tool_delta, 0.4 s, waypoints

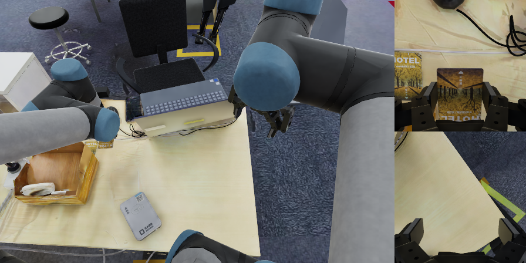R 134 428 335, 0 100 1, 77 0 -64, 85. L -332 657 470, 1 100 0, 100 -1 8, 48. Camera 742, -1 81 59, 100 1 0

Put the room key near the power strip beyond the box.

R500500500 L494484562501499506490
